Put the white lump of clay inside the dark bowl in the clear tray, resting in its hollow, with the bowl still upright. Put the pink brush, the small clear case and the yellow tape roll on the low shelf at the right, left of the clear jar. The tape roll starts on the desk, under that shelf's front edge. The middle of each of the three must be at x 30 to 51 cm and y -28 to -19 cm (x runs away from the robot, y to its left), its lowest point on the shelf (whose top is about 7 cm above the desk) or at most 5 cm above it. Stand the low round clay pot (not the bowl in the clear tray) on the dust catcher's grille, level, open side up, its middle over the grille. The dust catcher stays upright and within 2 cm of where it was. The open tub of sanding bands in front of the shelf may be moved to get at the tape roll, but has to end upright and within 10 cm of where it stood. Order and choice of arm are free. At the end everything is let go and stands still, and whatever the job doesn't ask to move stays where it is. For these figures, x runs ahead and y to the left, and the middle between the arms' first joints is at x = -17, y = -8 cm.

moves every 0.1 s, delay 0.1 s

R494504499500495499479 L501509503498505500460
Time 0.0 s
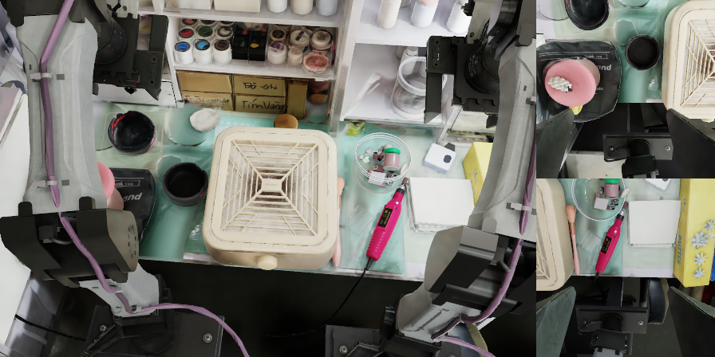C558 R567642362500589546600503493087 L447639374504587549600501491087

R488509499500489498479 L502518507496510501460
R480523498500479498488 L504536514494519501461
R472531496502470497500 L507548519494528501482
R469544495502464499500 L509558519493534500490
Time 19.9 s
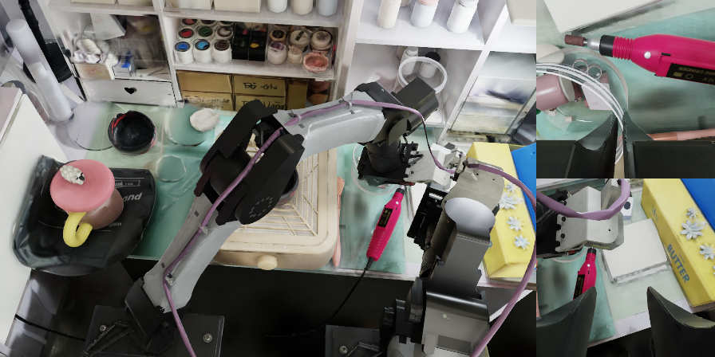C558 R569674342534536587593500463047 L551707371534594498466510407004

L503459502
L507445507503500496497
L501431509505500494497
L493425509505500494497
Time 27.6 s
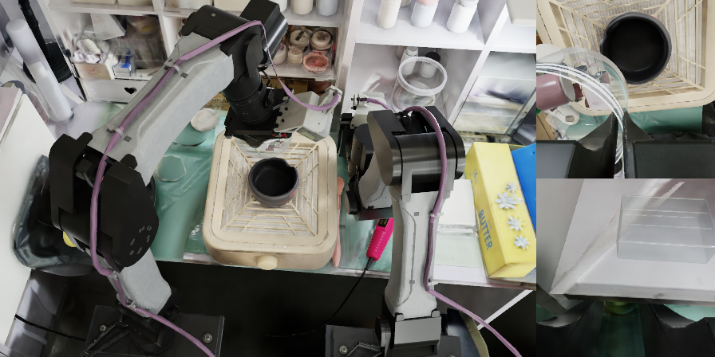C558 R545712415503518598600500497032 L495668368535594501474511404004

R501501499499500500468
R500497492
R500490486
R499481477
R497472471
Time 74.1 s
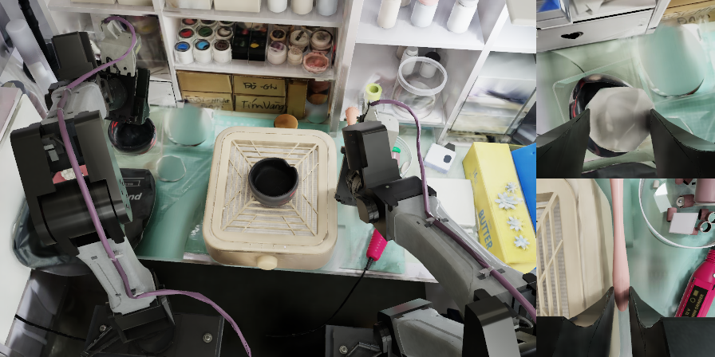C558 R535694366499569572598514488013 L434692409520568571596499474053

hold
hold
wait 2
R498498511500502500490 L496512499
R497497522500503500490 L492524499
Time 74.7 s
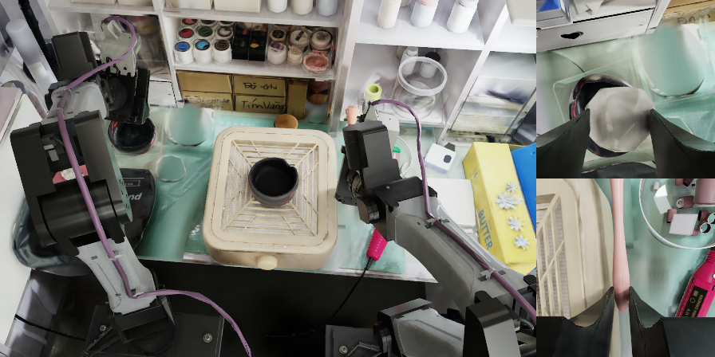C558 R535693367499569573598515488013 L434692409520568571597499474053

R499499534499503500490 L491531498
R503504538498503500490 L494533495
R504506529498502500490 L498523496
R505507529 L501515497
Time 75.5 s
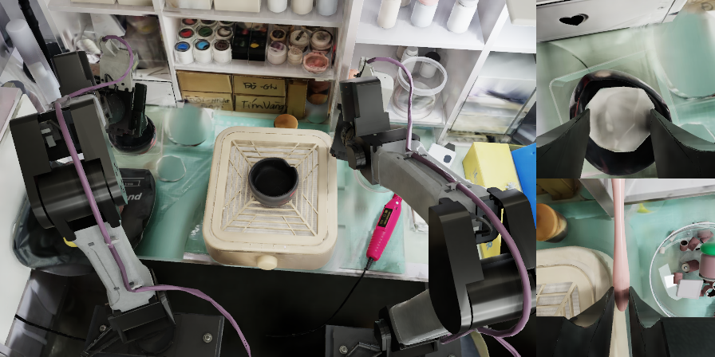C558 R536692390502567574598515484013 L430703409519568571597499474053

R506511522497499501490 L502508497
R506513517497499501490 L502508497
R506514513497498501490 L502507497
R506514511497498500490 L502506497
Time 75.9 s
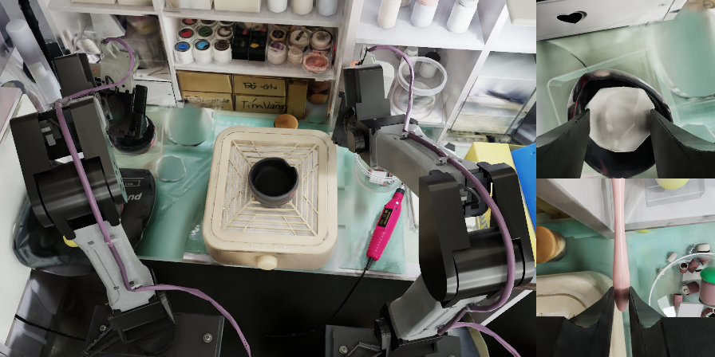C558 R537693396502567574598515484013 L430704409519568571597499474053

R505514509497499500490 L502506497
R503512505497499500490 L502506497
R504512504497499501490 L502506497
R505513504497499501490 L502505497
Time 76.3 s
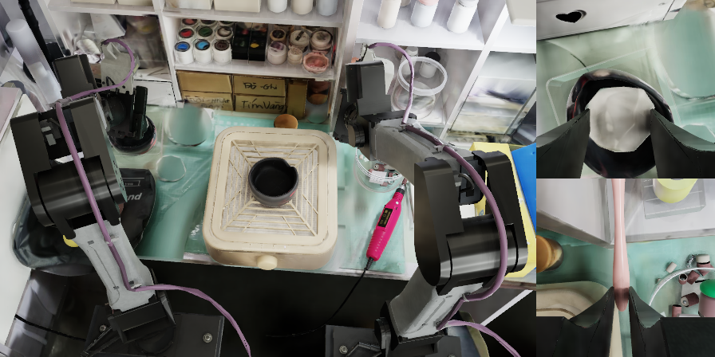C558 R538694399502567574598514485013 L430705409520568571597499474053

R506514506497499501490 L501502498
R506515505497499501490
R505513504497499501490
R505513503497500500490
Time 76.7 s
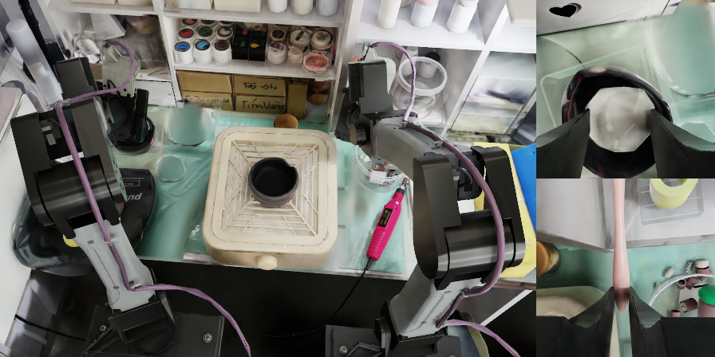C558 R539695400502567574598514485013 L431705408520568570597499474053

R505513503
R505513503
R505513503497500501490
R505513503497499501490
R504513503497499501490
R505513503
R505513503
R505513503
R505513503
R505513503
R505513503
R505513503
R503509499498500500490 L500499500500500500515
R502506496 L500499500500500500515
R501505495499500500490 L500499501500500500513
R502508495
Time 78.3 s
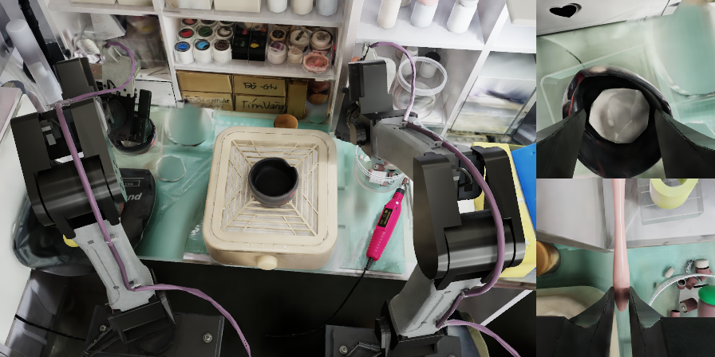C558 R539695400502567574598514485013 L431705409520568571597499474065

R504511495
R505512494
R505516492496500500490
R505519491496500500490
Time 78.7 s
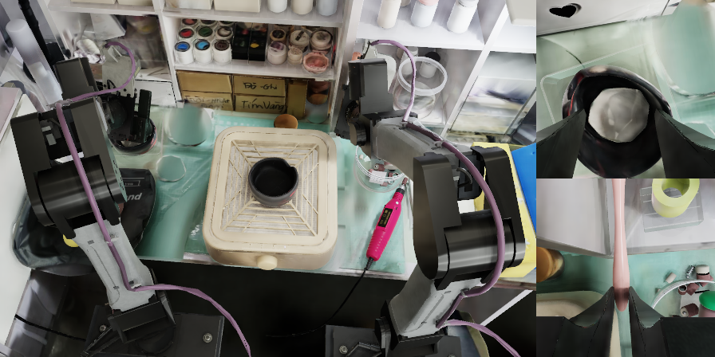C558 R538694401501565576598515485013 L431705409520568571597499474065

R505519493496500500490
R506521494494500500490
R506521494494500500490
R506521496494500500490
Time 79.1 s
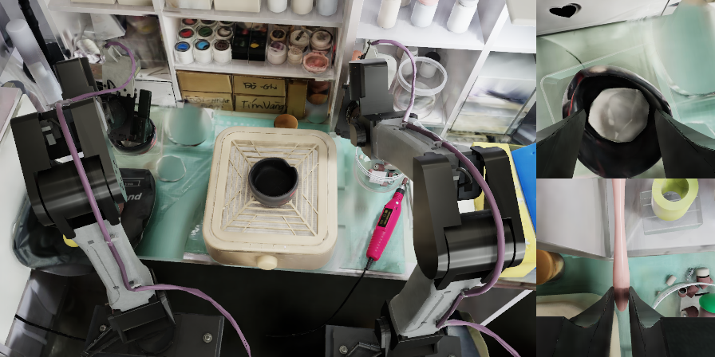C558 R539694402501564577598515485013 L431705409520568571597499474065

R505520495494500500490
R505520495494499500490
R505520495494499500490
R505520495494500500490
R505519495494500500490
R505519496494500500490
R505520496495500500490
R505519496495500500490
R505520495494500500490
R505520495494499500490
R505520495494499500490
R505520495494500500490
R505520495494500500490
R500500500500500500490 L500500500
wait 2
R502501500
R502501500
R502501500
R502501500
R502501500
R502501500
R502502496
R503502492500502499490
R504505490
R505510488
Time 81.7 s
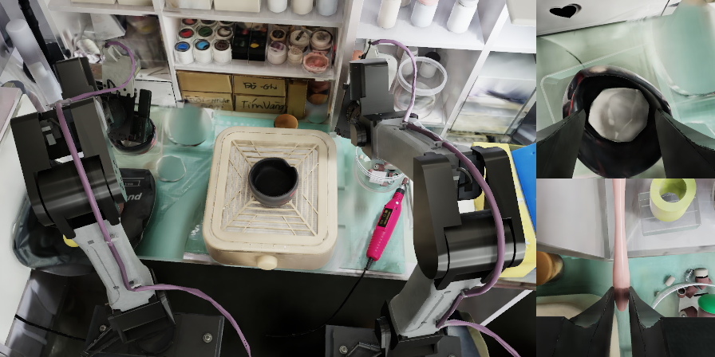C558 R539692402502562578598515485013 L431705409520568570597499474065

R505517488
R505521488496500500490
R504519490496500500490
R505519491496500500490
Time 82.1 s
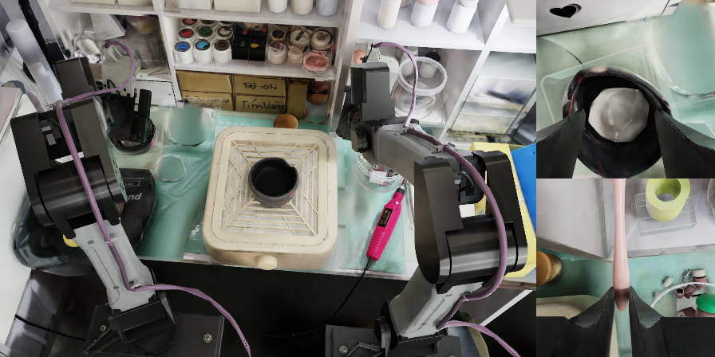C558 R539693401502561579598516485013 L431705409520568570597499474065

R505521493496500500490
R505522494495500500490
R505524494494500499490
R505524493493500499490
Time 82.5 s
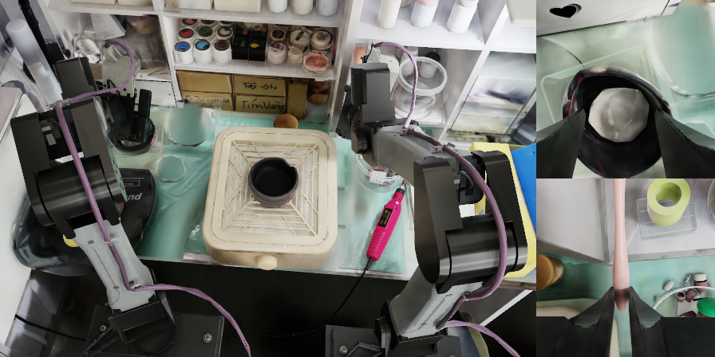C558 R539694402502560580598516485013 L431705409520568570597499474065

R505522493494500500490
R505519493495500500490
R505518493495500500490
R504519492494500500490
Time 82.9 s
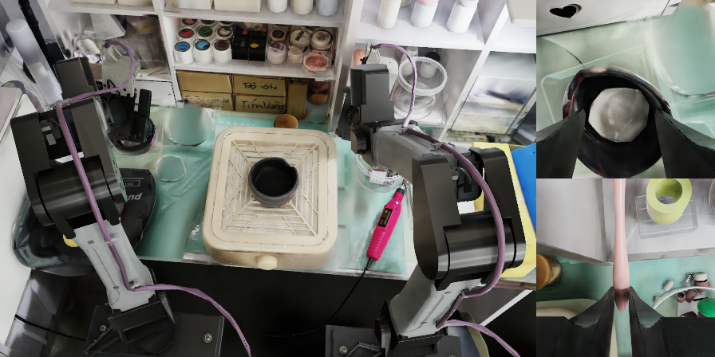C558 R539694402502560580598516485013 L431705409520568571597499474065

R504519492494500500490
R503517493495499500490
R502513493496499500490
R500508495
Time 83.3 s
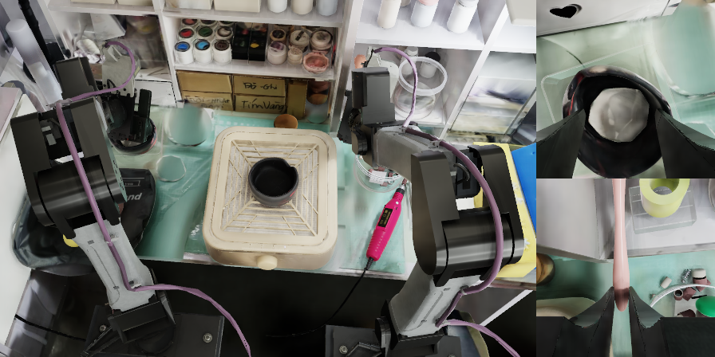C558 R541698401502563577598515485013 L431705409520568571597499474065

R500503498
R500503498
R500502498
R500503498
R501502499
R500502498
R500502498
R501502499
R500502499
R500502499
R500502499
R500502499499500500514 L499489497
R500502499499500500513 L499479495
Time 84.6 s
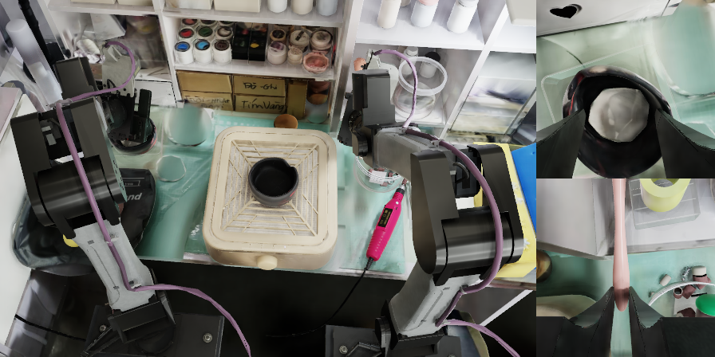C558 R541698401502563577598515485014 L431705408520568570597499474066

R500501499500500500510 L499460494502500500500
R500497502 L497444498506500501500
R500496502 L497435491507501502500
R501496503 L500434481506502501500
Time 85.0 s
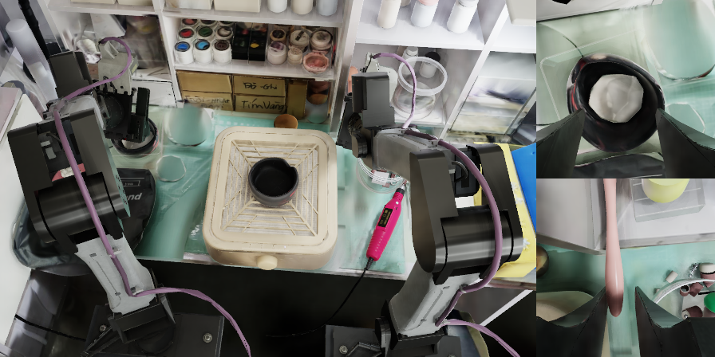C558 R540700400502565576598515485024 L431695402520571568597497475067

R501496503 L501448479505502501500
R500496503 L502459486505502501500
R500496502 L502474495504503500500
R501496502 L501482502504503500500
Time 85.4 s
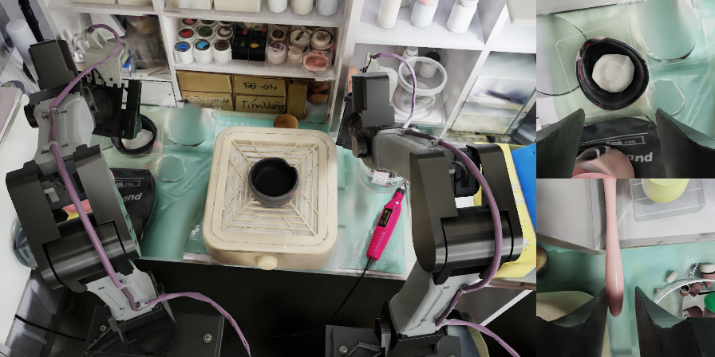C558 R540700400502565576598515485024 L432685394518571568597498476067

R501496502 L500485505504503500500
R501497502 L501485506504502500500
R501497501 L501485506504502499500
R500497501 L501485506504502499500
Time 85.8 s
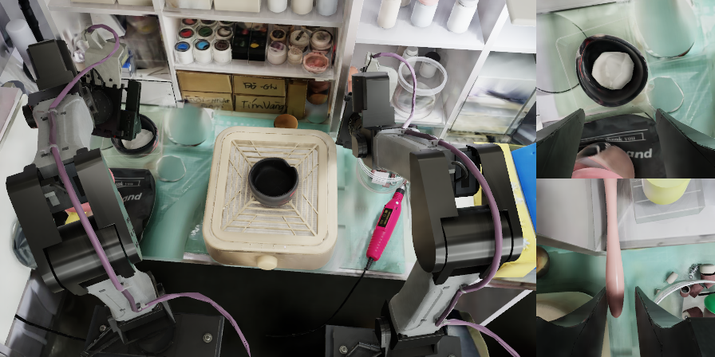C558 R540700400502564577598515485024 L431684395519570569597498475067

R501497501 L501487505504502499500
R501497501 L501492502503502500500
R500497501 L501495501
R500498501 L501497501
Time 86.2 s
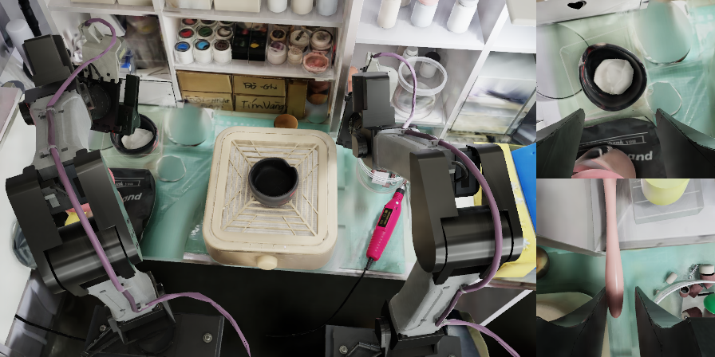C558 R541700400502564577598515485024 L432681396520568570596499474067

R500498501
R500498501
R500498501
R500498501
R500498501
R499492497
R497486493
R496479484
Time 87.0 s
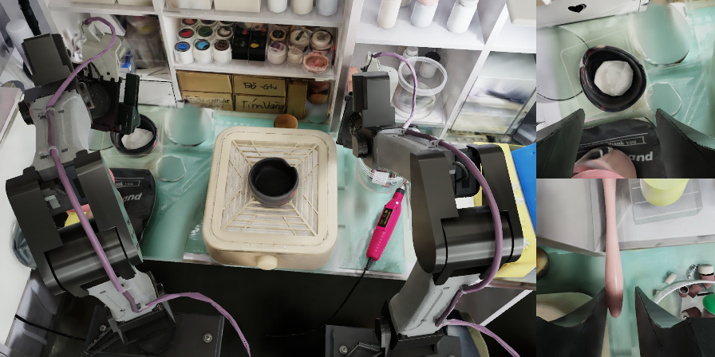C558 R541698399502564577598515485024 L432681396520568571596499473067

R495476477
R495474469
R493476462
R505475463495499501500
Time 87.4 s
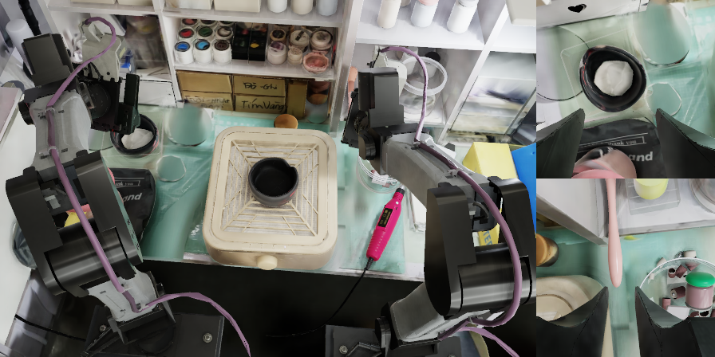C558 R541687389503564577598513485024 L432681396520568571596499473067

R519473466493498501500
R523472474493497502500
R523466483497495503500
R512470490500494504500
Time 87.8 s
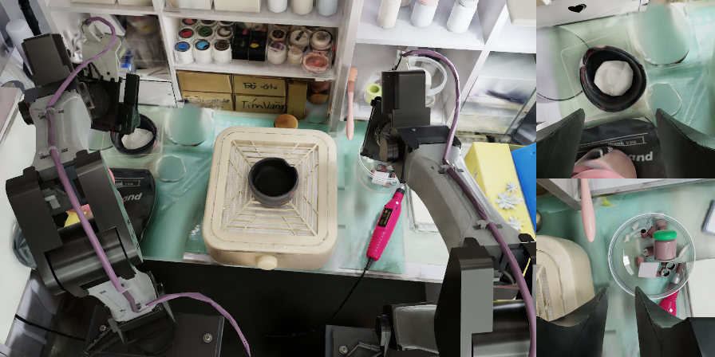C558 R551680379506570571597512481024 L432681396520568571596499473067

R505478492500493503500
R498487496500494503500
R495492499500495503500
R494494501500496502500
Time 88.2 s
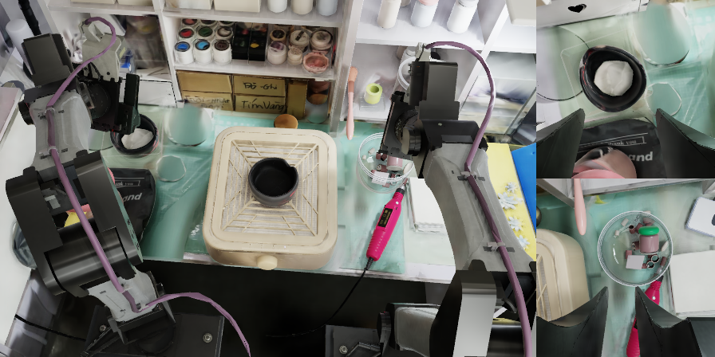C558 R553676377503571571598513483024 L432681396520568571596499473067

R494495501500497502500
R495495501500497502500
R495495501500497502500
R496496501
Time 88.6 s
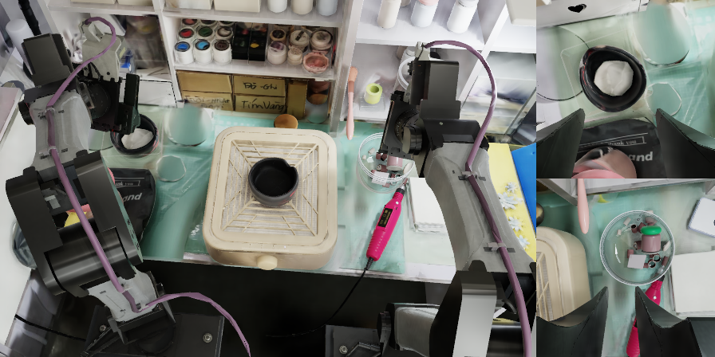C558 R552675377501571571598514485024 L432681396520568571596499473067

R497498501
hold
hold
hold
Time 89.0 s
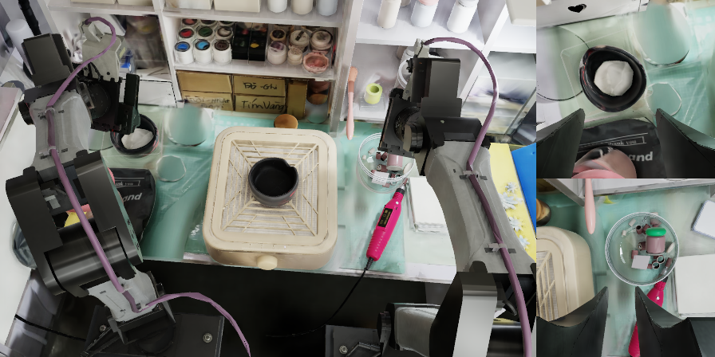C558 R552674377499570571598515487024 L432681396520568571596499473067

hold
hold
hold
hold
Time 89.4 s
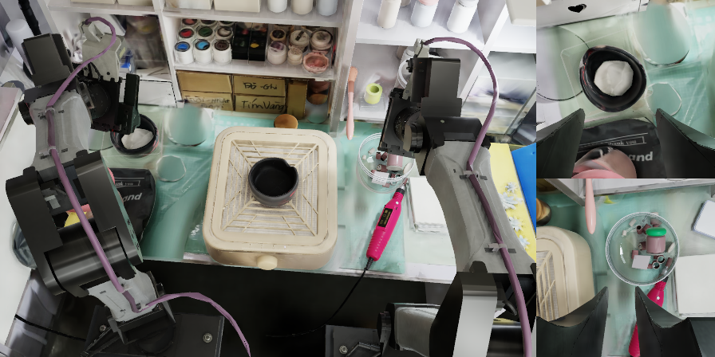C558 R552674377499570571598515487024 L432681396520568571596499473067

hold
hold
hold
hold
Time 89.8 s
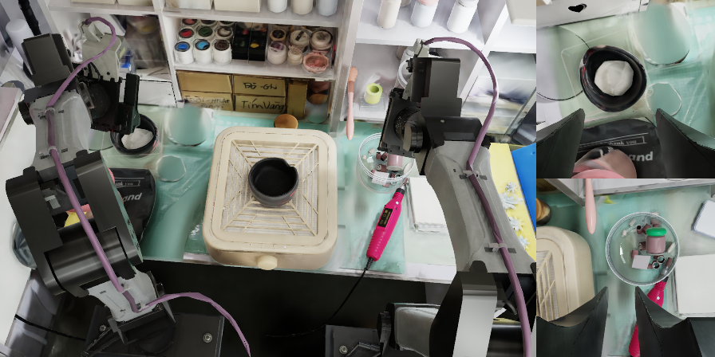C558 R552674377499570571598515487024 L432681396520568571596499474067

hold
hold
hold
